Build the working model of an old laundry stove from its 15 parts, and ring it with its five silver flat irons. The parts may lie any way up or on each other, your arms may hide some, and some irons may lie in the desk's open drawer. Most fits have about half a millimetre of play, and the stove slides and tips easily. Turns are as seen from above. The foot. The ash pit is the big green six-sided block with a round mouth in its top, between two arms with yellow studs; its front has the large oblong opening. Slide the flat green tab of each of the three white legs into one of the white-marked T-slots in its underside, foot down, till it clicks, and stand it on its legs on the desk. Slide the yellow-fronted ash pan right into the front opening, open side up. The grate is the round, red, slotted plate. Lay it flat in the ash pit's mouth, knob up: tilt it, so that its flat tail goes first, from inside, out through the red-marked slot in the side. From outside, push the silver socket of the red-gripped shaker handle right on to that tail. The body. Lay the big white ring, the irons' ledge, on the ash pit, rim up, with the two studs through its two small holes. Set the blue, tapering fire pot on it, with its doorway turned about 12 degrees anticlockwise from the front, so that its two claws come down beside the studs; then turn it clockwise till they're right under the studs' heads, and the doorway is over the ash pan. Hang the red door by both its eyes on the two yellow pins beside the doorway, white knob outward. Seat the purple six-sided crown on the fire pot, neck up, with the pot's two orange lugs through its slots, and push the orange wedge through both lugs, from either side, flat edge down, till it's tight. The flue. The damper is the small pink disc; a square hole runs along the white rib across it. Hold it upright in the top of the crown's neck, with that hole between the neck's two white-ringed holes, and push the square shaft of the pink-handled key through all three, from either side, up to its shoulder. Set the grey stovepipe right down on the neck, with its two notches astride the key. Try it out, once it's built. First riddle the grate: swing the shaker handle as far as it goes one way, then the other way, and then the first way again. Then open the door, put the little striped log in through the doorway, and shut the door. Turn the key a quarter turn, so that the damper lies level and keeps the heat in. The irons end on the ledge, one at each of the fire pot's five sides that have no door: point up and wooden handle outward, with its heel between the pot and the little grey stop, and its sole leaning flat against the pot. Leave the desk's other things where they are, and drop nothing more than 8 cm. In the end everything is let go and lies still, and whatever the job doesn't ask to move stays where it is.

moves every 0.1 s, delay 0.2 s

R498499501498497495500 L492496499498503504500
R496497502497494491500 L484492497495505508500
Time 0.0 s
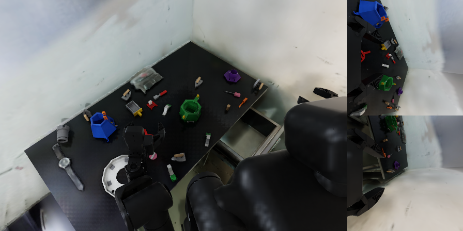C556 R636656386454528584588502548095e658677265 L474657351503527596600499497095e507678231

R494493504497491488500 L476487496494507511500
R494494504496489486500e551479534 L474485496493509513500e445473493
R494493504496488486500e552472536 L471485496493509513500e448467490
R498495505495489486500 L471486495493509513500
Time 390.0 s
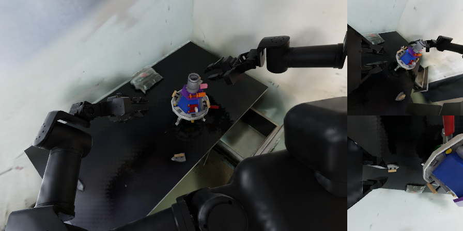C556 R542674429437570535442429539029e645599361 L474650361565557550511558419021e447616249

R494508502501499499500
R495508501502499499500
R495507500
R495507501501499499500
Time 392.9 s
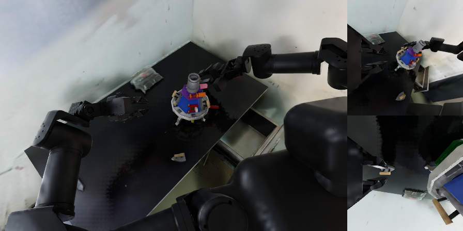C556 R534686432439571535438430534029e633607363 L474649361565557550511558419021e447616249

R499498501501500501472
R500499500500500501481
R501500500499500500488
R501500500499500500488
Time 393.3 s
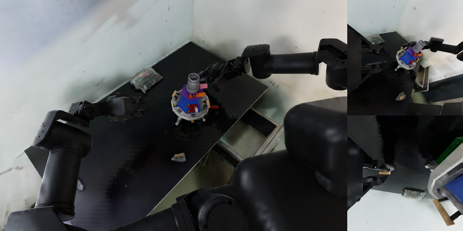C556 R533686432438570535438429533013e633608363 L474649361565557550511558419021e447616249

R501500501500501500488
hold
hold
hold
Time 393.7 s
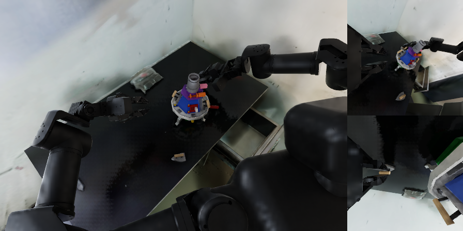C556 R533686432438570535438429533013e633608363 L474649361565557550511558419021e447616249

hold
R503486497499501501490
R504471493498501502490
R510463482495503508490
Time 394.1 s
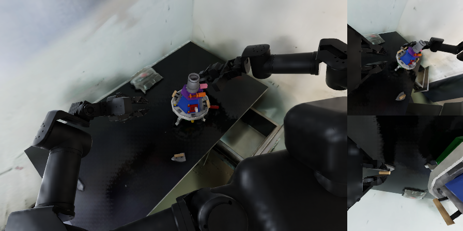C556 R533685432438570535438429534012e634607363 L474649361565557550511558419021e447616249

R517464471493506512490
R520474468492505511490
R514477468492503511490
R513480473493504510490
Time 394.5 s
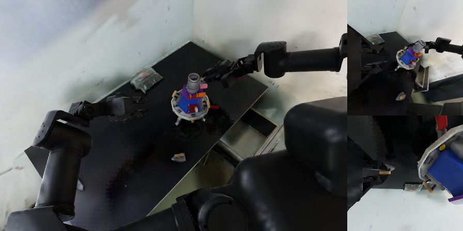C556 R539674424433566534449426544011e648601361 L474649361565557550511558419021e447616249

R515480474493504509490
R514479472492503509490
R514480475493504509490
R514480475493504509490
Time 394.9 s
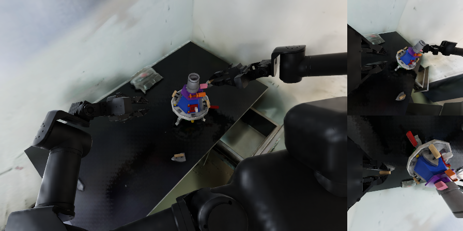C556 R546667412426560530462426556011e662600356 L474649361565557550511558419021e447616249

R515480473492503510490
R515480475493503509490
R513483472492503509490
R511484469491503510490
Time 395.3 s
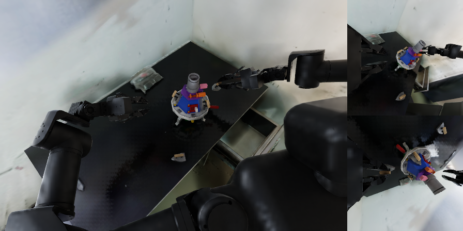C556 R552660401420554528475429566011e675601349 L474649361565557550511558419021e447616249

R510488472492502509490
R507492470492502508490
R505495466490502509490
R504498467491501508490
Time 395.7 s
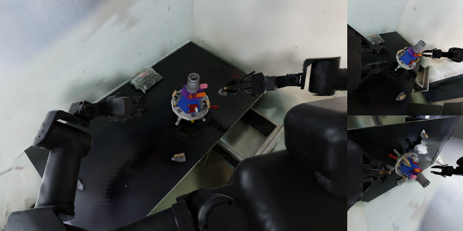C556 R557655389415547525487436576011e685603341 L474649361565557550511558419021e447616249

R496499480489502509490
R487499490487502511490
R480500508488502510490
R476499522489502509490
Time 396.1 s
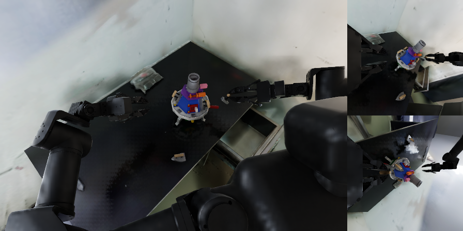C556 R557654378410538520497448585011e689606338 L474649361565557550511558419021e447616249

R477498526491501507490
R478499525491501507490
R478499524492501507490
R481500520494501505490
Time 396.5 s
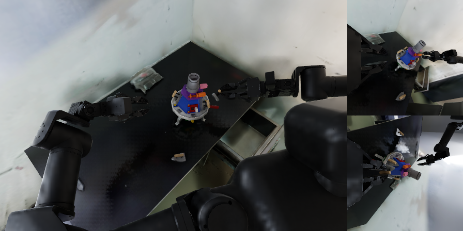C556 R547654385406530516504463593011e681609345 L474649361565557550511558419021e447616249

R485499516495501504490
R490498510497500503490
R491500506498500502490
R490501504
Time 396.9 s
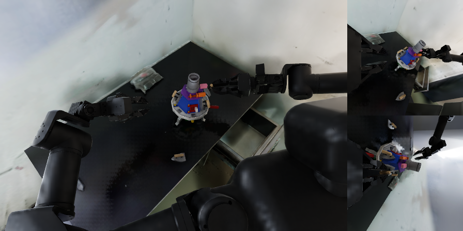C556 R541655391404525514507473596011e674612351 L474649361565558550511558419021e447616249

R490502502499500502490
R493501502
R494501503499500501490
R493499503499500502490
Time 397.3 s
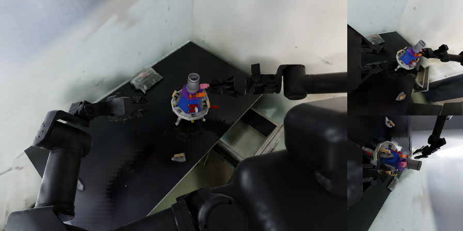C556 R537657392404524513507475597011e670614353 L474649361565558550511558419021e447616249

R493499502
R493501502499500501490
R495499502
R498497502
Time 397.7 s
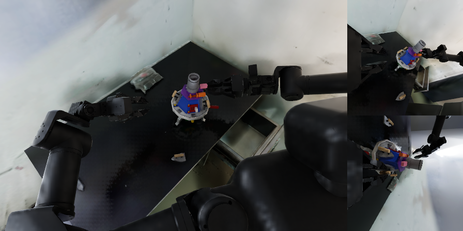C556 R535658392404523513507477597011e668615354 L474649361565558550511558419021e447616249

R499496502
R499496502
R499497501
R499497501
R499498501
R499498501
R499498501
R499498501
R499498501
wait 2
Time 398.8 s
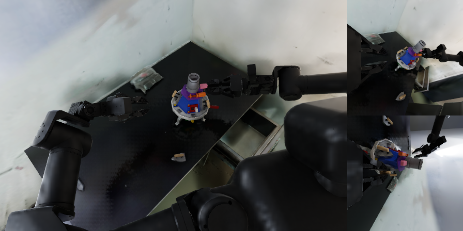C556 R534658393403523513508477597011e667616354 L474649361565558550511558419021e447616249

hold
R499502499499497500490
R498505497498495500490
R498507499498495499490
R499505499498497499490
R499502500
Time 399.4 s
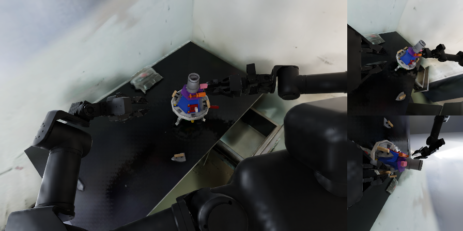C556 R533659392403523508503479598011e666616355 L474649361565558550511558419021e447616249

R500501499500499500490
R499504499499499500490
R499506499499499501490
R499505498
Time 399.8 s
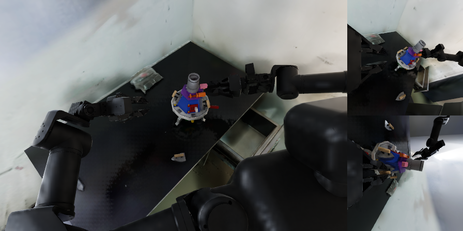C556 R533660392403524505500480598011e665617355 L474649361565558550511558419021e447616249

R500503500
R499502499
R499501499
R500501498
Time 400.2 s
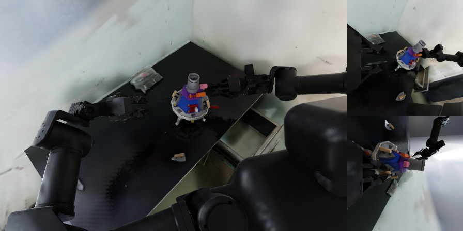C556 R533661392403523505500481598011e665618355 L474649361565558550511558419021e447616249

R500501498
R500501498
R500501498
R500501498
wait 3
R499501498
R498501496
R498501497
R499501498
hold
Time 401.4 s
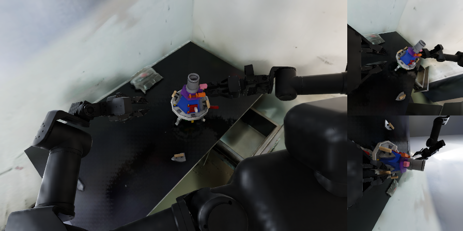C556 R532661392403522505500481598011e665618356 L474649361565558550511558419021e447616249

R499501499
R499501499
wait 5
R500500500500500500514 L506508490495500499505
R500500500500500500512 L512516479491500497505
R503499500500500500510 L515520475489500497500
R508497503 L516522474488500497500
R509497504 L515518477489501497500
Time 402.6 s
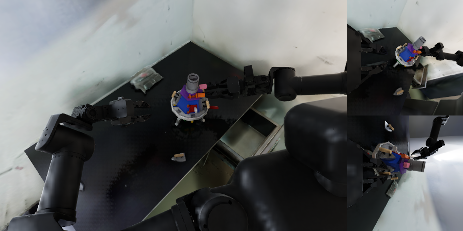C556 R532661390403523503499481598020e665618356 L477654356566560545512551415025e448617246

R517495503 L514518477489501498500
R525493502502501499500 L515520475488500498500
R526493504502502499500 L514519477489500498500
R522492500505501496500 L514518477489500499500
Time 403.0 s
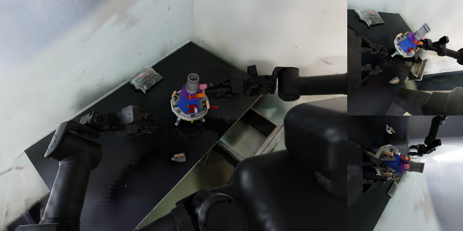C556 R537661390403523503499481598022e668617354 L482662346568565534513535407025e449619241

R521492497509501493500 L515520474488500499500
R518489497509501494500 L514518476490500499500
R517490496509501493500 L514519477490500499500
R517491496511501491500 L516522475488500500500
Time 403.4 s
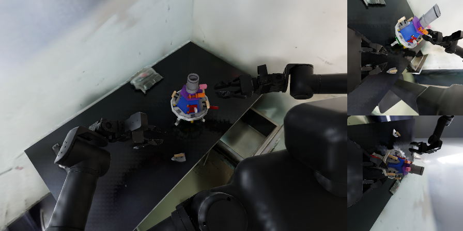C556 R545658388405529506498473596022e676612349 L488669336569568524514520403025e451619236

R514489497510500493500 L515520477489500500500
R515489496511499492500 L516519482492500499500
R518491496511500491500 L515519487493500499500
R513490497508500494500 L512515490495500500500
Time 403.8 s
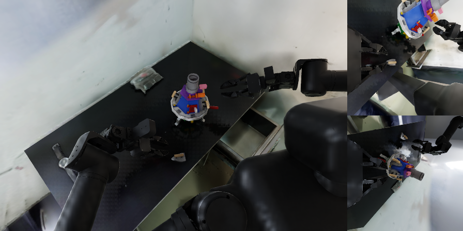C556 R551656386409540510493460591022e682607345 L494677327569571514515506401025e452619234

R512492496508499493500 L507508495
R513493497508499492500 L503503498
R512490497508499494500
R510493499506500496500
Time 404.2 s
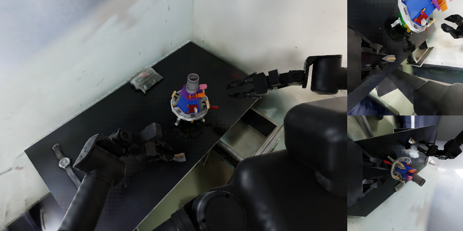C556 R557654383414549514485450585022e686603341 L497681324569571511514501401025e452619233

R508494500504500497500
R507495500504500497500
R507495500504500497500
R507495499504500497500
